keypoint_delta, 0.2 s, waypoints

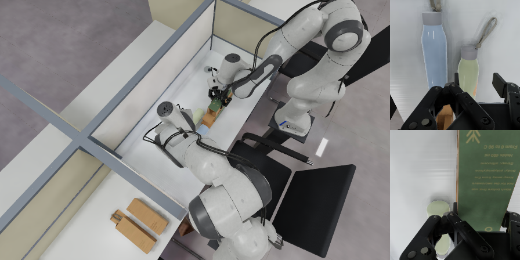R 132 1063 575, -12 98 -17, 82 0 -57, 61. L -75 1030 410, 12 98 16, -81 1 58, 57. Camera 1166, 0 93 36, 100 0 0

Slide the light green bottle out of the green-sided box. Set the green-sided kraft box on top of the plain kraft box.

R500500500479500515521500485 L500500499504499500496501504
